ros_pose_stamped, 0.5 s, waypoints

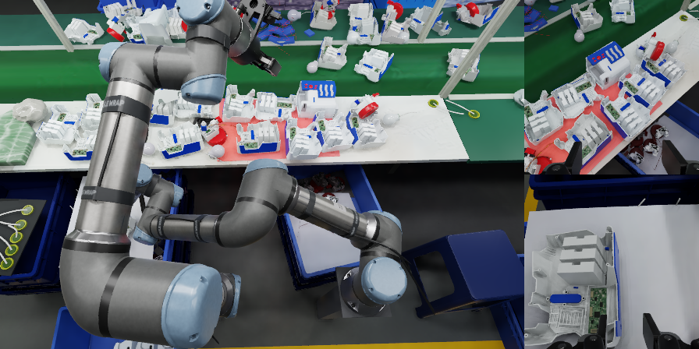R 336 594 -2, 0 56 -83, 100 0 0, 35. L 491 20 541, 45 -36 -82, -63 -78 0, 72. Camera -140 35 1082, 49 -1 -87, -2 -100 0
right_pose: {position: {x: 0.3361, y: 0.5937, z: -0.0020}, orientation: {x: -0.676, y: -0.677, z: -0.207, w: 0.204}}
right_gripper: {position: 0.0348}
left_pose: {position: {x: 0.4910, y: 0.0199, z: 0.5409}, orientation: {x: 0.898, y: -0.319, z: 0.284, w: 0.102}}
left_gripper: {position: 0.0716}

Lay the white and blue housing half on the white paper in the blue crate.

right_pose: {position: {x: 0.3387, y: 0.5873, z: 0.0213}, orientation: {x: -0.676, y: -0.676, z: -0.209, w: 0.205}}
right_gripper: {position: 0.0349}
left_pose: {position: {x: 0.4913, y: 0.0197, z: 0.5410}, orientation: {x: 0.898, y: -0.320, z: 0.284, w: 0.102}}
left_gripper: {position: 0.0709}
